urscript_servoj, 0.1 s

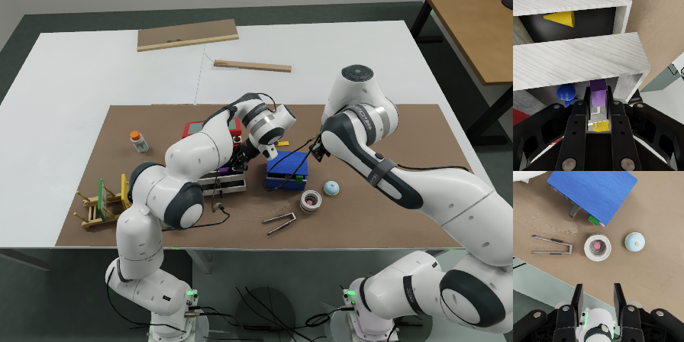R joints 30 -22 -2 -113 0 92 -1, 374 -168 359, 3 1 -100, 51 -86 0, 35. L joints -26 24 -18 -91 28 75 39, 459 159 147, -21 65 -73, -98 -14 16, 19. Camera -143 49 1130, 51 0 -86, 0 -100 -1
servoj([0.5283, -0.3866, -0.0328, -1.9776, -0.0001, 1.6122, -0.0199]) # right
rq_move(153) # right
servoj([-0.4602, 0.4271, -0.3160, -1.5867, 0.4917, 1.3077, 0.6861]) # left
rq_move(200) # left

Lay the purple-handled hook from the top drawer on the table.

rq_move(152) # right
servoj([-0.4659, 0.3906, -0.3224, -1.5469, 0.4953, 1.2358, 0.7303]) # left
rq_move(255) # left
